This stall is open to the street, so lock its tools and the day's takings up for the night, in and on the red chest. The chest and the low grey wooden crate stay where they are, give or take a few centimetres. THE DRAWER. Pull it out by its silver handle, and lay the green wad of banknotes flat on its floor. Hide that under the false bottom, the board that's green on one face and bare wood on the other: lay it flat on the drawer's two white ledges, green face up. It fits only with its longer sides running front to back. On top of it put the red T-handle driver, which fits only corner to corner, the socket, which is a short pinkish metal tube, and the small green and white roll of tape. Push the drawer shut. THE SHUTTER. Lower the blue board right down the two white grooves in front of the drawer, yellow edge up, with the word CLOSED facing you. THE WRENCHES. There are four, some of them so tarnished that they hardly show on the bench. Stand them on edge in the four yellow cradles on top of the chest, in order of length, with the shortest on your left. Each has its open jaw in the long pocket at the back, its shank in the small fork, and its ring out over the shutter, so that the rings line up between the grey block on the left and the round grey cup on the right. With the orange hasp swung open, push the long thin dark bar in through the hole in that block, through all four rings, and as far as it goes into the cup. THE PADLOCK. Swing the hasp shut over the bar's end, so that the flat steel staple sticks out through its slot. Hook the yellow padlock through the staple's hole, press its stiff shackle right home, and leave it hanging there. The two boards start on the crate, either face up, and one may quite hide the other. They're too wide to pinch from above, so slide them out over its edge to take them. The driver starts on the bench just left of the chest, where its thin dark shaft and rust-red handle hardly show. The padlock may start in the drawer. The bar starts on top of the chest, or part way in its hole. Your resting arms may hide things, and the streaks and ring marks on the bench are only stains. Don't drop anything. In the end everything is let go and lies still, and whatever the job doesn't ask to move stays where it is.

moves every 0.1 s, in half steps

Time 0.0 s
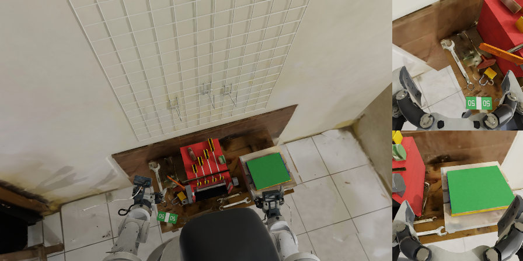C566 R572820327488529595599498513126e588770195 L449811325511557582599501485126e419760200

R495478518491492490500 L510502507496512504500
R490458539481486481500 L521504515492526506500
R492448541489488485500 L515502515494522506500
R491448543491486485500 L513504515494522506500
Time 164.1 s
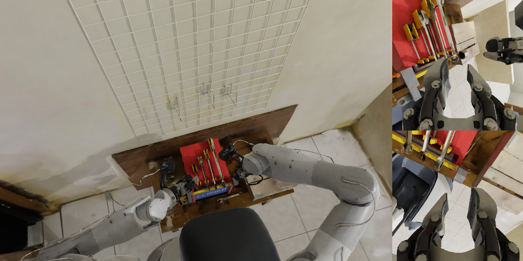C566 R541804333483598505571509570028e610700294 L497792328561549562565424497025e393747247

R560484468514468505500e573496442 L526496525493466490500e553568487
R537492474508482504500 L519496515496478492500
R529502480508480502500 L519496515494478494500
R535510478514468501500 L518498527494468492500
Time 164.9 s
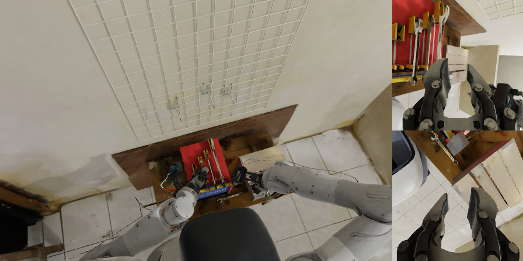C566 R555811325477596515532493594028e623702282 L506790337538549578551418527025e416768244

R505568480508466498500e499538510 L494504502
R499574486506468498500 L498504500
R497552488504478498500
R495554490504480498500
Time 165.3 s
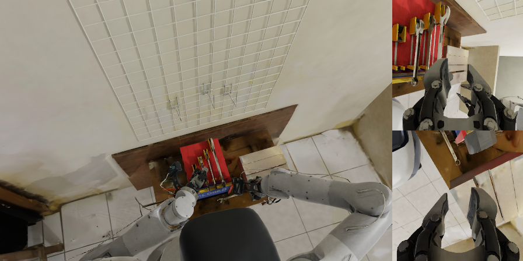C566 R555823322476596515512488599028e621708286 L505791337538549578551418527025e415768244

R492564496504476498500
R494568494502478496500 Le491494511
R490568495504478496500e473544526 Le491492513
R486570497504476498500e471550524
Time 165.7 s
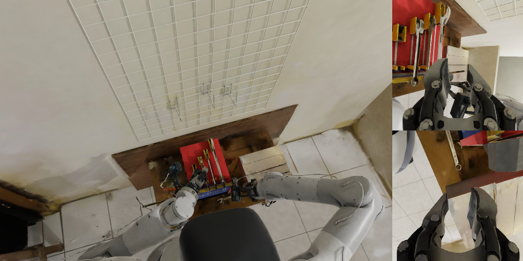C566 R553836322476596514494484599028e615714292 L506791337537549578551418527025e415767245

R484570495502478498500
R490546499502486498500
R490538499500490498500
R490536503502490500500
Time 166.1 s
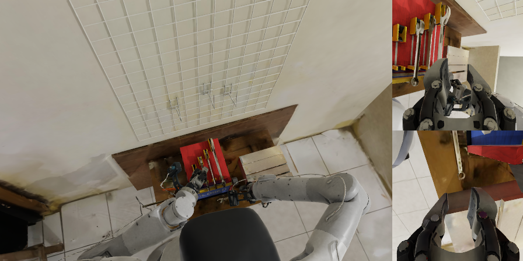C566 R551846322476596513483483597028e610721295 L505791337537549578551418527025e414767245

R488536501502490500500
R492528500502492498500 Le491494511
R494522500500494498500 Le491492513
R494518500500496500500
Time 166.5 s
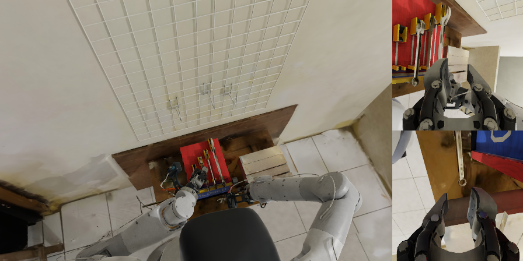C566 R550852322477596512477483596028e606725297 L505791337537549578551418527025e413766246

R494516500500496500500
R494514500500496500500
R496514502502496500500
R496514500502496500500e498516498
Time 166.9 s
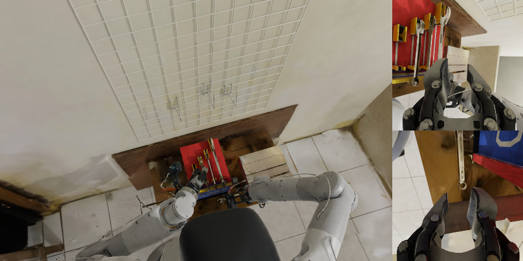C566 R549854322477597512474482595028e604727298 L505791337537549578551418527025e413766247

R496510498
R496504500 Le493494510
Le493494510
hold
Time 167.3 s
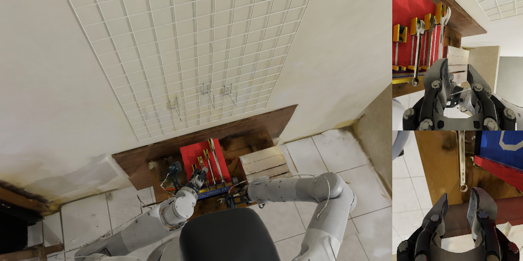C566 R549856322477596512473482595028e603728298 L505791337537549578551418527025e412765248

hold
hold
R504512506498498494506
R509528512493494486506
R507534516493494484500
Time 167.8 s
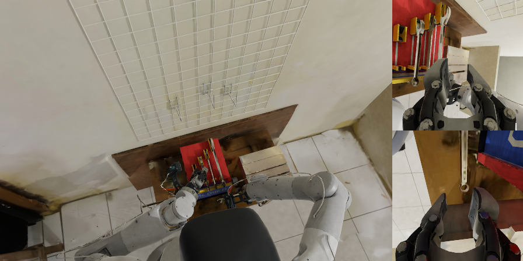C566 R550858322481598509471486595033e601730299 L505791337537549578551418527025e412765248

R505530518495496488500
R505520512498496492500
R502516506500498494500
R498516504
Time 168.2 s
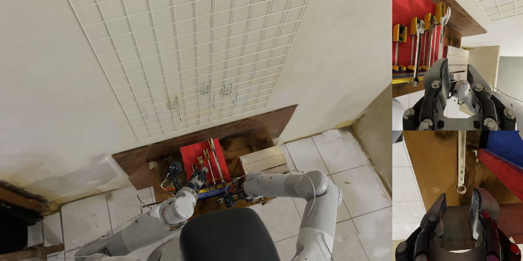C566 R551863325487599507467490594034e595733301 L505791337537549578551418527025e412765248

R498516502498498498500
R498512502
R498510502
R498512500
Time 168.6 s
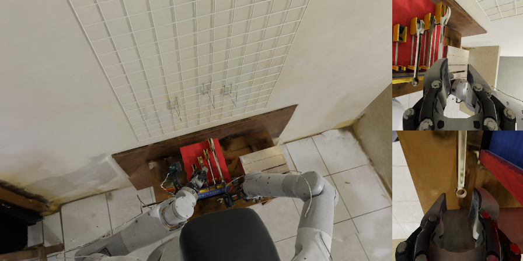C566 R551866326488599506467491594034e593735301 L505791337537549578551418527025e412765248

R496514500
R496510500500500500466
R496504500500500500466
R498500500500500500479
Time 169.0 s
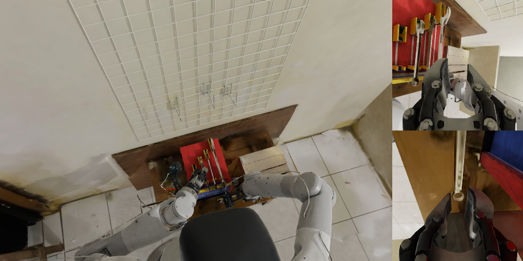C566 R551867326488599506467491594019e592736301 L505791337537549578551418527025e412765248

R498500500500500500482
R498500500500500500482
R498500500500500500482
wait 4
R502482492
R503464486
R503454486
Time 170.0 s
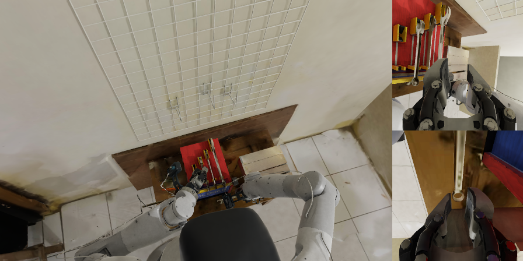C566 R550864324489599505467491594019e594734301 L505791337537549578551418527025e412765248

R505454488
R504472494
R502490500
hold
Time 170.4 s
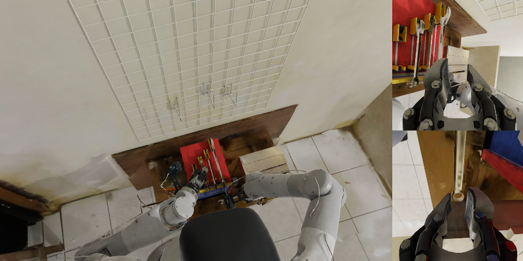C566 R551859323489599505466491594019e599728300 L505791337537549578551418527025e412765248

hold
R503456482507502514490
R506412464514506525490
R507390457512508531490
R500388460508508536490
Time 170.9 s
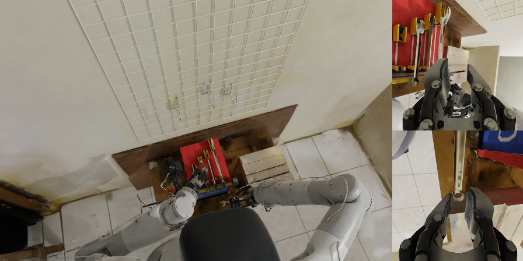C566 R552842316472595514473479594019e614719292 L505791337537549578551418527025e412765248

R495386476506512536490e606460404
R493388486502516536490e596474392
R483398509494518534490
R479410523488520531490
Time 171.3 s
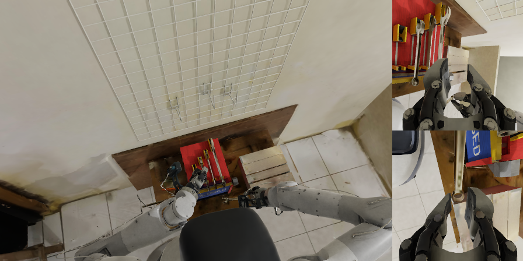C566 R551824313454587516487476596019e630713276 L505791337537549578551418527025e412765248

R477428543483520525490
R473444552479520519490
R470462562475520514490
R466474562473518510490
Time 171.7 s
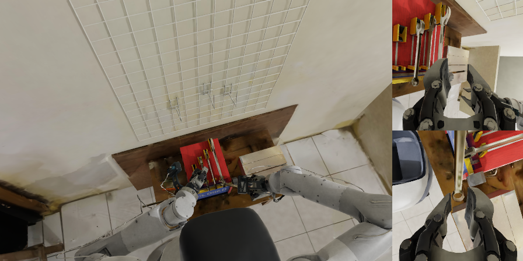C566 R544812323442581508508495600019e628711278 L505791337537549578551418527025e412765248

R464484560470516506490e455506557
R461490556468516502490e451510557
R455490551468518500490
R451490545470516500490
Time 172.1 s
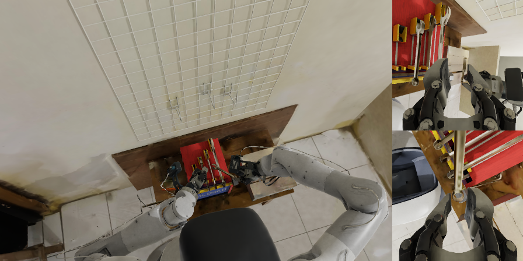C566 R536809333440580496520520596019e618711289 L505791337537549578551418527025e412765248

R448484531470516496490
R449482521472516494490
R465486512484510495490
R459472492485512491490
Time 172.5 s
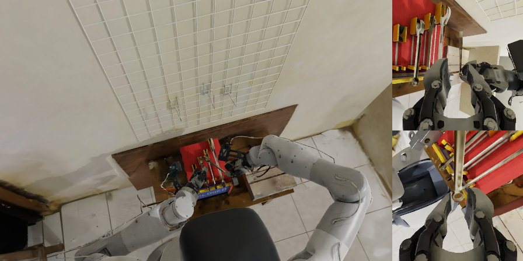C566 R527806336443581488532536588019e608710297 L505791337537549578551418527025e412765248

R442452467479516487490
R452460473490506495490e490484505
R483484491e502502498
hold
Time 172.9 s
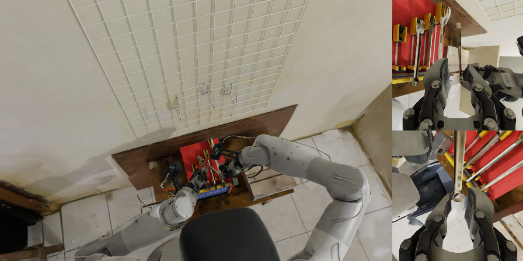C566 R520800332445582485538540583019e606707298 L505791337537549578551418527025e412765248

hold
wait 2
L505506512498502498500
L509510521
L510510525498500498500
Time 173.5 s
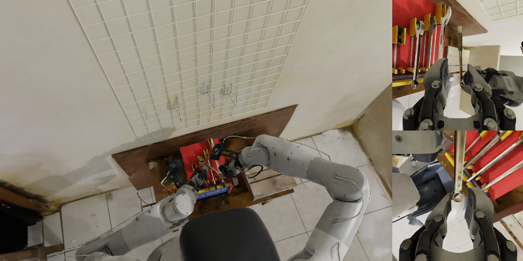C566 R520800332445582485538540583019e606707298 L506792339538550578551419527025e413765249

L511506519
L507504516
L507504514
L509506512e503496518
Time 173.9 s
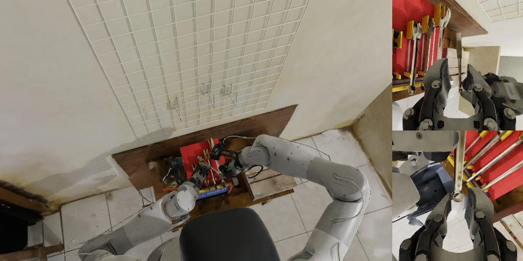C566 R520800332445582485538540583019e606707298 L507794342538550577550418528025e415765252

L509506512e501496520
L509506512
L505506510
L506502504500502500475
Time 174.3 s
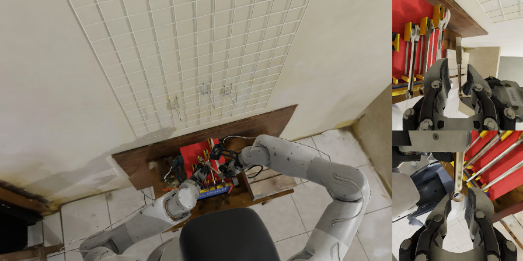C566 R520800332445582485538540583019e606707298 L508795344538550577551418528020e415765254

L504500500500502500475
L502498500500500498487
hold
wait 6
R500500500500500500514
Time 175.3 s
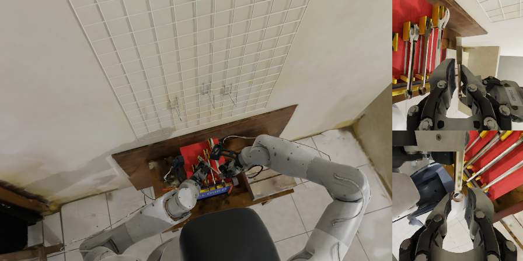C566 R520800332445582485538540583020e606707298 L509795344539550577550418528006e415765255

R500500500500500500513
R500500500500500500511
hold
hold
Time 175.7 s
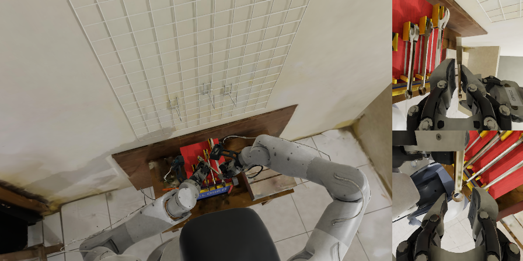C566 R520800332445582485538540583031e607707297 L509795344539550577550418528006e415765255

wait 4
R516476505 L498502500486504509496
R535452510 L494504498475508516496
R525460513 L494490508486506509496
R518486505494512498494 L494494508486508509496
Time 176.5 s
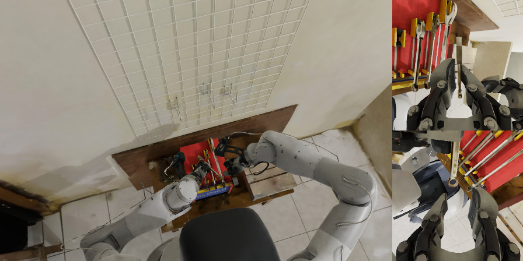C566 R525794334445582486538540583031e610704295 L508795344538561570556425535006e416764259

R520502497486524499494 L492508502477512515496
R528510498484530499500 L489506511477516517496e477438584
R526516496484530499500 L489508513479520517496e466412598
R526518494484532497500 L479518515483522521496
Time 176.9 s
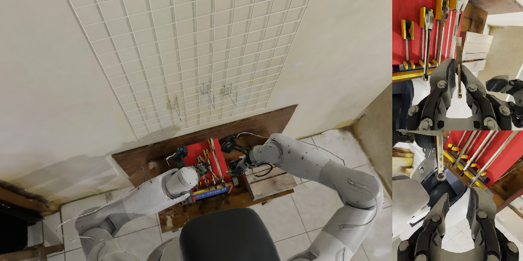C566 R530796334443581488556549567026e614705292 L508798343539577550569440539006e413752274

R524520493482532497500e527522480 L483522511483522519496
R524520493482532499500e527526480 L482530503481522519496
R522518493482532501500 L478534501481522521496
R522516495484532499500 L476538497481518525496e518424561
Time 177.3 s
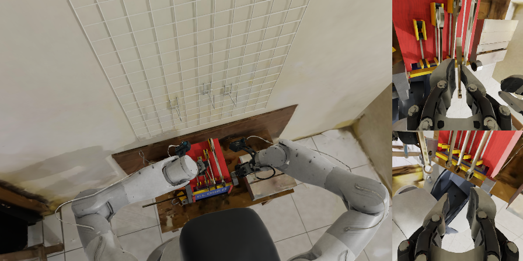C566 R535800333442581492570555546026e619709288 L506805342535588531582455535006e413738287

R524518495484532499500 L480538495482516527496e530424562
R524520495482532499500 L480536493482516529496
R524520495482532499500 L475538491482514529496
R520518495484528499500 L475534491484510527496
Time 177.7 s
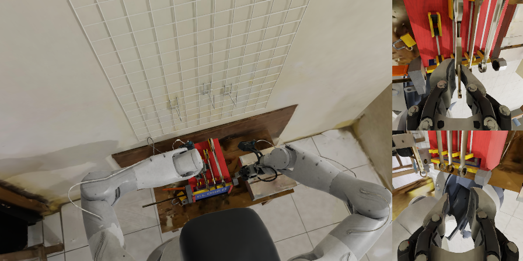C566 R540804333441581496578558522026e622711285 L503812338521597514592475531006e421726297

R518516495488524499500 L477530491487506525496
R514512495490520499500e515518483 L480522497491506521496
R508506496494510500500e511514487 L486512501495504512496
R504504496494508502500 L486510503497502510496e529470514
